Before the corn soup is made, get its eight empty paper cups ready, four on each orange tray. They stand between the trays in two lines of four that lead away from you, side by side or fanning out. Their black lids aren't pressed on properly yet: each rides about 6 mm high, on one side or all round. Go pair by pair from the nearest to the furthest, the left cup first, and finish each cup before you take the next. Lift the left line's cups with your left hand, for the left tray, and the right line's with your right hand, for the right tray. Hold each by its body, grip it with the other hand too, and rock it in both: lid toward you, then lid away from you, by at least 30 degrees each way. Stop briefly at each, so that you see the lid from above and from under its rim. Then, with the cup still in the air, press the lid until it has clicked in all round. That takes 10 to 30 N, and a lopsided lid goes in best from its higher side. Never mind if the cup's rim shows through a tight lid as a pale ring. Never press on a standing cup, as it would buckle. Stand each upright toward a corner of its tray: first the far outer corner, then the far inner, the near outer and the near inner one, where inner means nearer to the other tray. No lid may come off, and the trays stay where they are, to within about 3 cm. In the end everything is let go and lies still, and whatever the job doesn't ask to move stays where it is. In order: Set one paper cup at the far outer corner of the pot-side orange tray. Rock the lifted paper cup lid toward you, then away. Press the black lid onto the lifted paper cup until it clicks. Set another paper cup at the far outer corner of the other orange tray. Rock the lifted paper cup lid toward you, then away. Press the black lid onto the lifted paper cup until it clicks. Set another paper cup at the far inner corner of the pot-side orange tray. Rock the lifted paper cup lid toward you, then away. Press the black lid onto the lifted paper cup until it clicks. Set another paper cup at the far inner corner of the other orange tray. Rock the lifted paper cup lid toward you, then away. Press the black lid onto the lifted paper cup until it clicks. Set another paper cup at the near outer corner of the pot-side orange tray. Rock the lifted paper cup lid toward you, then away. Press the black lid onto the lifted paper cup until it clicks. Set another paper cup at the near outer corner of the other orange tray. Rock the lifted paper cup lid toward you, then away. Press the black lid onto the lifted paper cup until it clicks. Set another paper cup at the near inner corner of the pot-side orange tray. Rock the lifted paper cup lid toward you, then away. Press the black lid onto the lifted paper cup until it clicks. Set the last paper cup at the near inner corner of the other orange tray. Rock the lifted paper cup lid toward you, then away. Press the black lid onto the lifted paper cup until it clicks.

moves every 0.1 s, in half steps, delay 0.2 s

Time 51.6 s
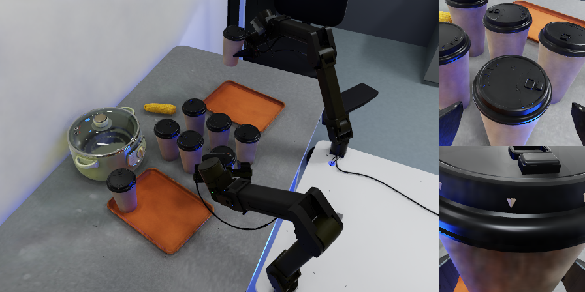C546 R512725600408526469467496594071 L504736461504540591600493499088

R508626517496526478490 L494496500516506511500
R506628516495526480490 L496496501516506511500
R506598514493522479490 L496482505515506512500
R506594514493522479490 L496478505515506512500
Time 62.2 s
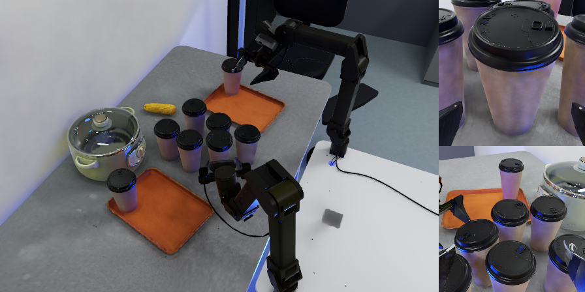C546 R520706531430534438434501575087 L503752479490522597599497511088

hold
hold
R499498489 L497512518
R497496481500496500500 L496524538
R497496474 L493528548502500501500
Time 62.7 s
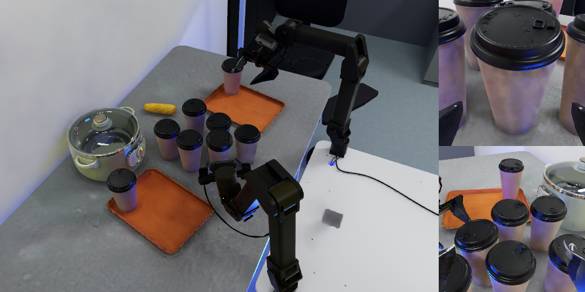C546 R520706531430534438434501575087 L503752479489522597599497512088

R497500474500496500500 L493526550
R494500476500496500500 L493526550503500503500
R494500478502496499500 L493526550
R494500476502496499500 L496522546
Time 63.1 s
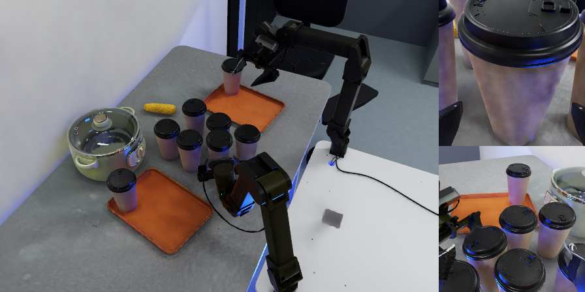C546 R520704526431533435432501573087 L501758488489522597599497512088

R494500476 L495516542
R494502476502498499500 L495510532
R494502478502496499500 L498508522
R494502478 L499506512
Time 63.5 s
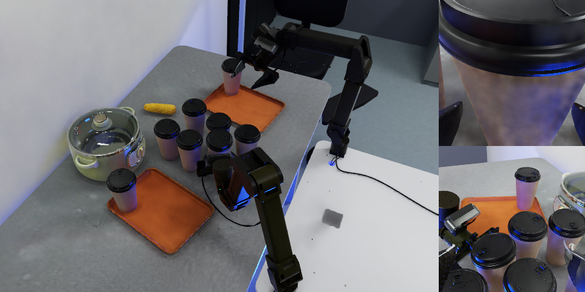C546 R519703521434533433429501570087 L500762496488521597599498512088

R494500478502498499500 L500508508
R494500478502498499500 L501506504498500499460
R494502478502496499500 L501506502498500499460
R494502478 L502506501498500499460
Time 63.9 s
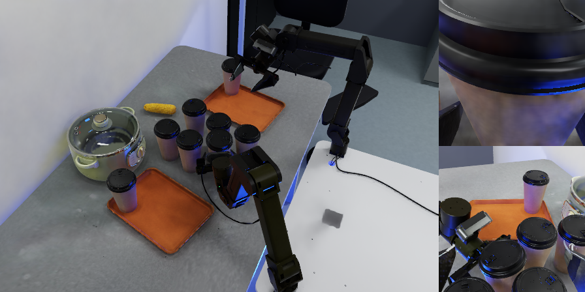C546 R519703516436533431427502568087 L500762498488521597599499512082

R494500478502498501500 L500506500498500499460
R494500478504498501500 L502496492498500499460
R492500477502498499500 L503486482498500499460
R492502477502498499500 L506464469496508499490
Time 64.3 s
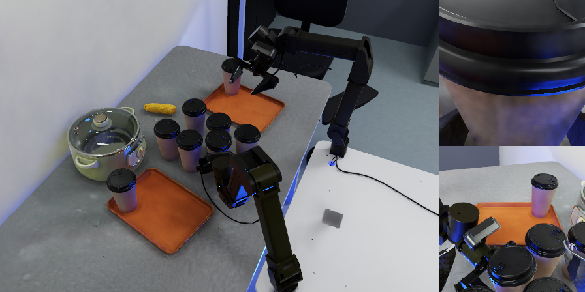C546 R518702511439533428424502565087 L500762498488521597599499512071

R494500478502498501500 L507444458496518501490
R495500488 L506458471496516501490
R493500488504500501500 L511460476494518500490
R492502483504498499500 L513452476492522500490
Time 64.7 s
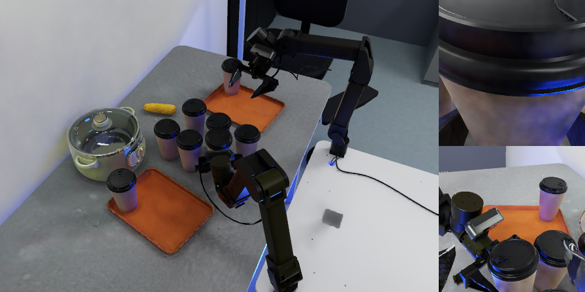C546 R518701506441533427423502563087 L500754493492522597600499508071

R494502486 L509454482495518503490
R493502488 L507450489495518503490
R492502483502500499500 L510446492492522500490
R493502488 L508448494496518501490
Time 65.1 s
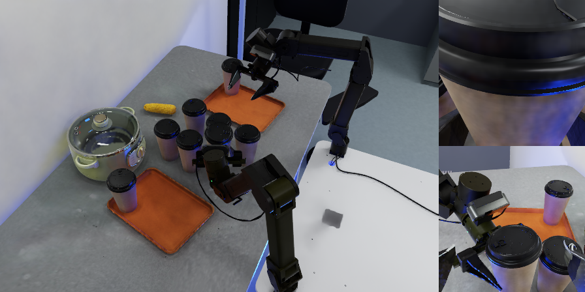C546 R517701503442534425421502562087 L501746489503527596600499497071

R493500488502500501500 L511450489496518501490
R492500483502498501500 L515446483492520500490
R494500486 L510448486496518501490
R493500488 L512454485496518501490
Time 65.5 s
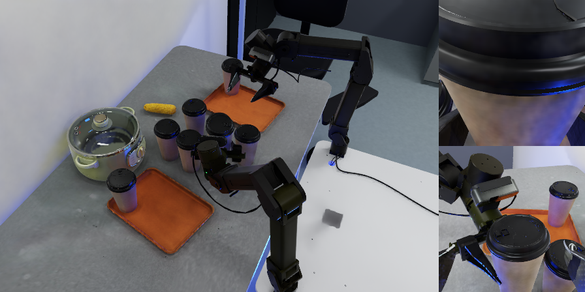C546 R517700499444534424420503560087 L502734487513529595599498487071

R491502489504500501500 L513460483494518500490
R493502488 L515450483496518501490
R493502494 L511466489498512501490
R493502496 L511478489498510499490
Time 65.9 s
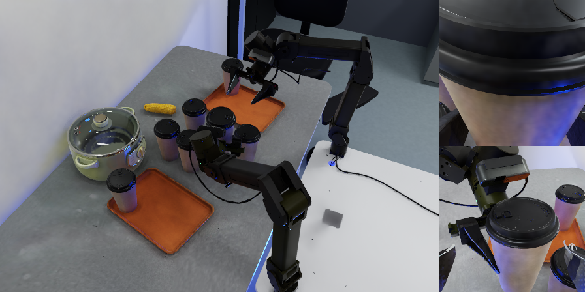C546 R516700496446534423419502558087 L503726485521532592598499478071

R493502496502500501500 L509476488498510499490
R493502494 L509468490500512500490
R495502496 L509472490499510502490
R495502496 L508478492500508500490
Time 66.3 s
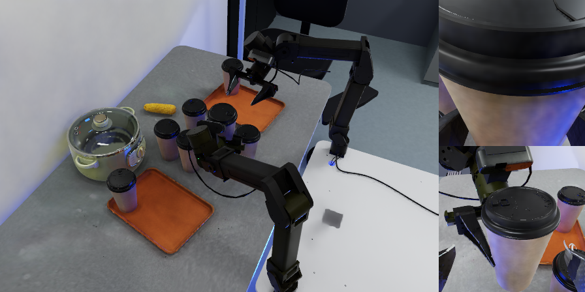C546 R516700495446534423418502558087 L504723484525534591597498474071

R495502496 L508480492500508500490
R495502496 L508478492502508501490
R494502498 L508476492502508501490
R494504500 L508480494502508501490
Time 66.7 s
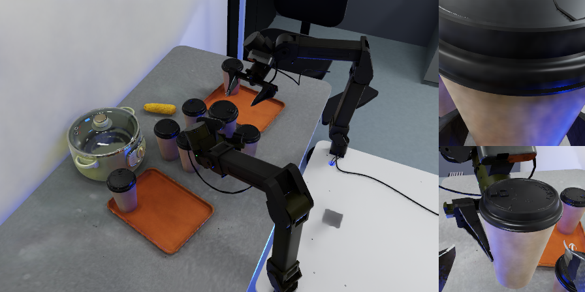C546 R516699494447534422418503557087 L505720482528535589596497471071

R494504500 L505486497
R496504501 L505492497
R495504503 L504492499
R495504503 L504492499
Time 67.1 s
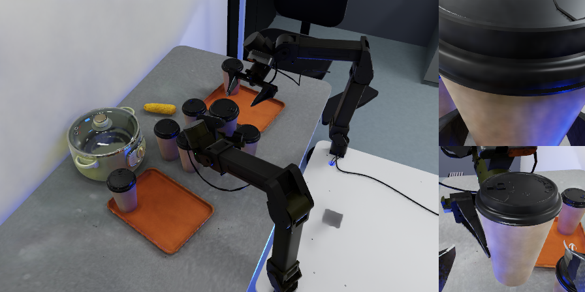C546 R516699493447534422418503557087 L505718482530535589595498469071

R496502501 L504492499
L502496499
hold
hold
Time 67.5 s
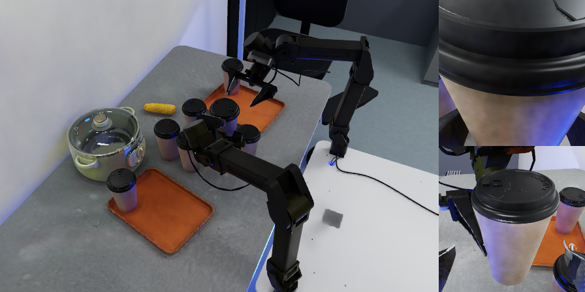C546 R516700494446534423419502558087 L505717482531535589595498468071

hold
R482514481
R464528463
R457530453
R462522458
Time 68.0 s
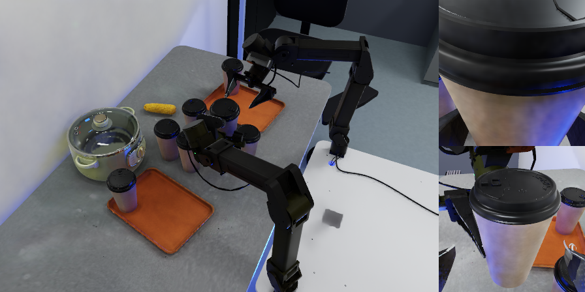C546 R514701491446534423418502558087 L505717481531534589595498467071

R470512467
R476510473
R480510476
R482508481
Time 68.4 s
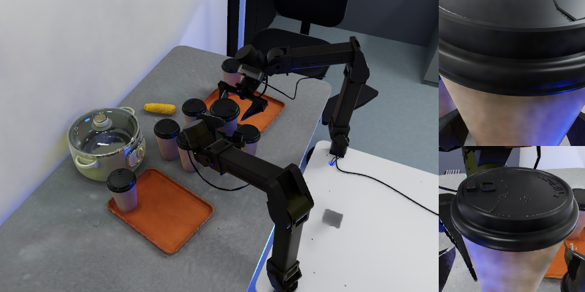C546 R508706483446535423418502558087 L505717481531534589595498467071

R485508486
R489506489
R491504494
R495502496
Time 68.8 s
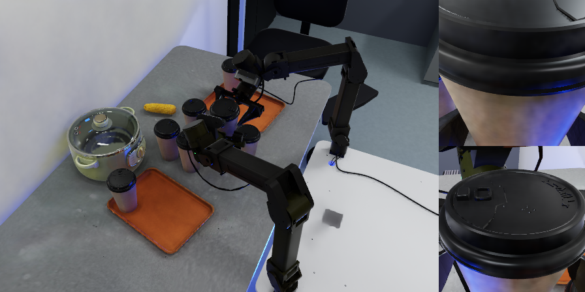C546 R505707479446534423418502558087 L505717481531534589595498467071

R496502499500500500460
R498500499500498500460
R498500499500498500460
R500500500500498500460
